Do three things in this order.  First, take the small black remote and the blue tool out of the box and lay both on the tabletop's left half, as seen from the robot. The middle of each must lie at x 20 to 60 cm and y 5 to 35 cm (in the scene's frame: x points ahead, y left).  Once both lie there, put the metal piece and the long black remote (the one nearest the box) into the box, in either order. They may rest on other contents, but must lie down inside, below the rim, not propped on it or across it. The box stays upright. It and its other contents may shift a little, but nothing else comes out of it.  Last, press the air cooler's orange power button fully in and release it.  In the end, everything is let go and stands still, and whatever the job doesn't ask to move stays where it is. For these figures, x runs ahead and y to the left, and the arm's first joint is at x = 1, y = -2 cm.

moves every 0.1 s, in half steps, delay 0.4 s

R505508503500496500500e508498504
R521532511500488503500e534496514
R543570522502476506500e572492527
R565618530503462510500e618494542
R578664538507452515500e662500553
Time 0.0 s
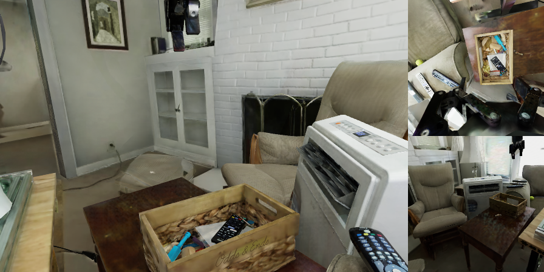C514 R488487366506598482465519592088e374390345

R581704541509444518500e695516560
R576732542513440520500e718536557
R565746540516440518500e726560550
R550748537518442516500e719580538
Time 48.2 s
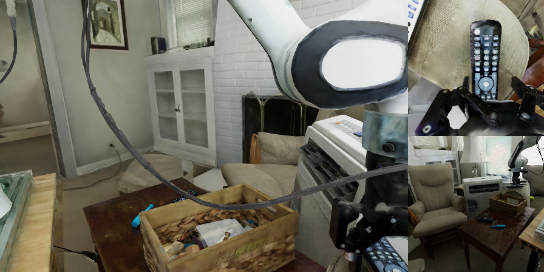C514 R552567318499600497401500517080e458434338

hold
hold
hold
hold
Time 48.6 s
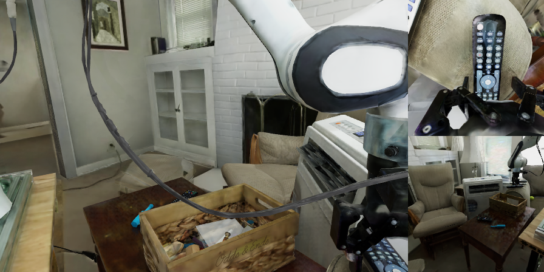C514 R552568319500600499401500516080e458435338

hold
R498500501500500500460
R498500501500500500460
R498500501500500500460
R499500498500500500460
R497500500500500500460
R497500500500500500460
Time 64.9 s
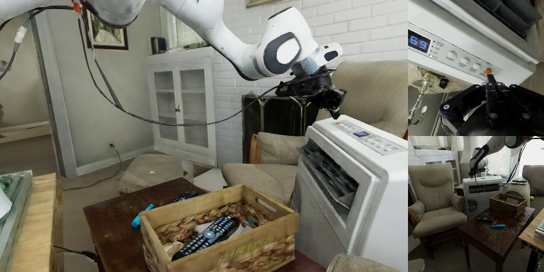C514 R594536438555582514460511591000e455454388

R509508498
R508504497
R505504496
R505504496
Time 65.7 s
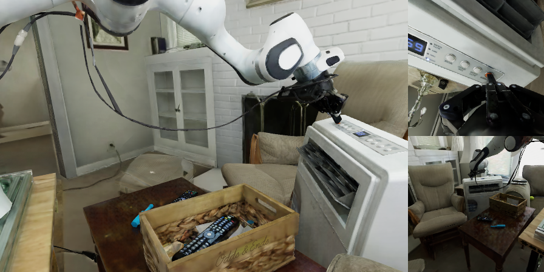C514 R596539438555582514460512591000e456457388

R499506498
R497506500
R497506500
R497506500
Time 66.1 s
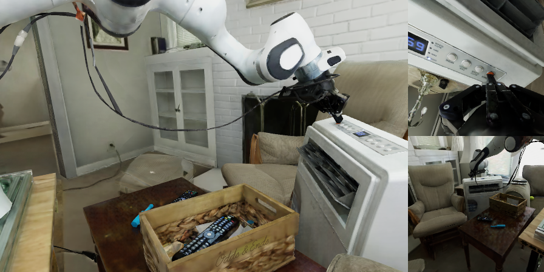C514 R597539438556582514460511591000e456458388

R497506500
R490480500
R483456498
R464424493500500500540
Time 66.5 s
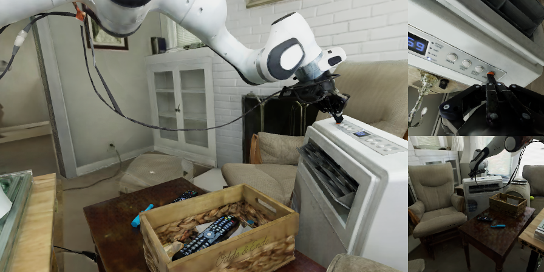C514 R597539438555582514460511591000e457458387

R442394485500500500540
R434390484498500501540
R427398482498500501540
R435428483497498502540
R448456480496498501540
R462474481494498499540
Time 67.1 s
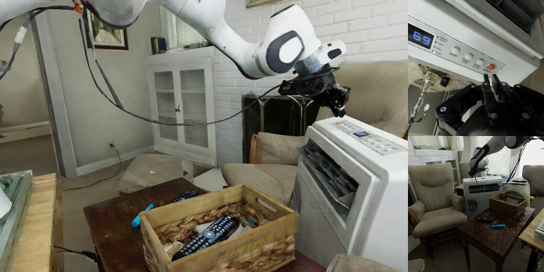C514 R596532438556581515461510592017e455452387

R472482484496498498538
R480482488495496497529
R483478491496496495519
R483482491496496498510
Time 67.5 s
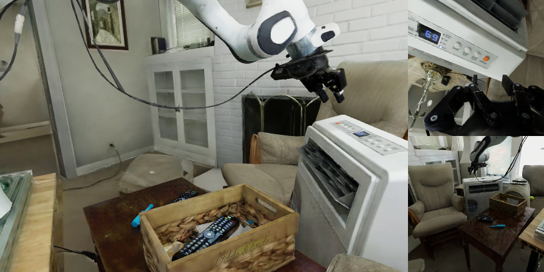C514 R590524437554582515462508592055e451440387

R481494489
R484508487
R491516489
R497516492
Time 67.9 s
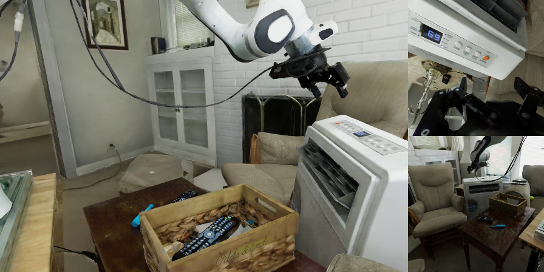C514 R589521437556581516461509592088e450438387

R502510499
R504502502
R507498505
R507498505
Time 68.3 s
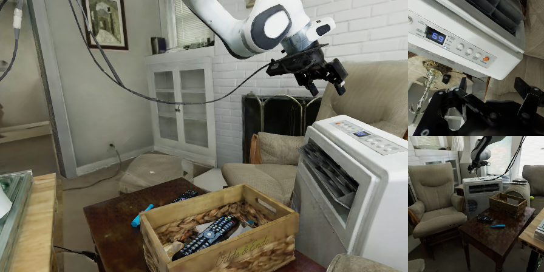C514 R587521435555582515460510591088e448434387

R507498505
R507498505
R507498505
R505500503
R504502502
R504504502
R504504502
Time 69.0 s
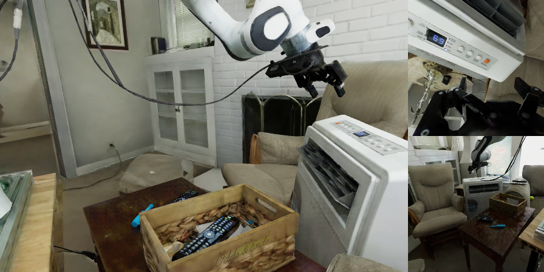C514 R586521435555582515460510591088e448434387

R503506500
R503506500
R502504499
hold
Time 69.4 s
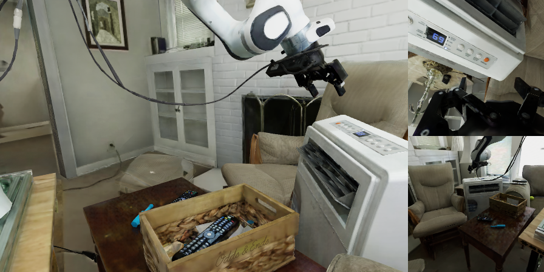C514 R587521435555582515460510591088e448434387

hold
hold
hold
hold
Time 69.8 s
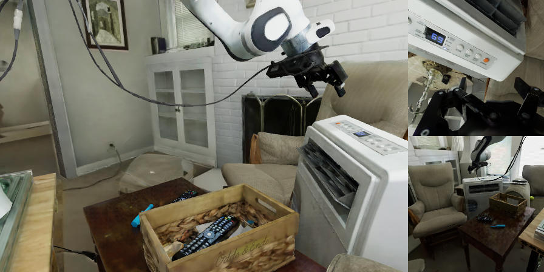C514 R587522435555582515460511591088e449435387

hold
hold
hold
hold
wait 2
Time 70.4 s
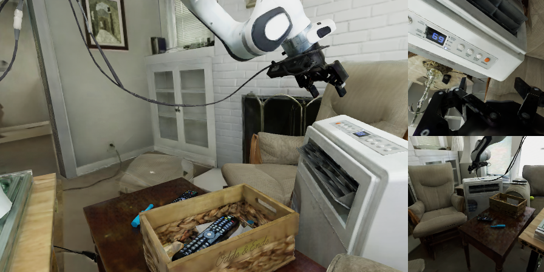C514 R587521435555582515460511591088e449435387

hold
hold
hold
hold
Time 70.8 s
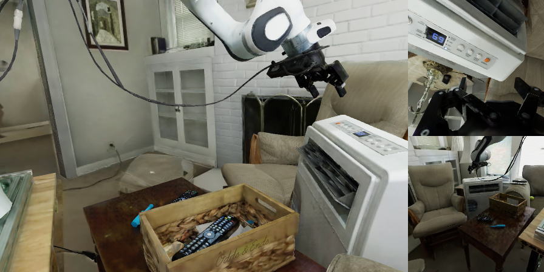C514 R587521435555582515460510591088e449435387

hold
hold
hold
hold
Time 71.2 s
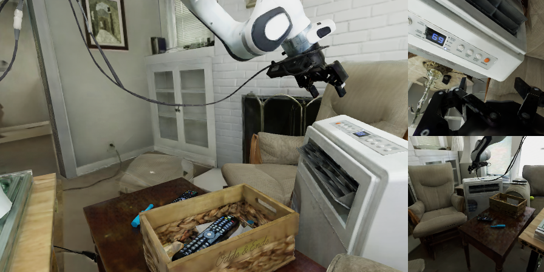C514 R587522435555582515460510591088e449435387

done
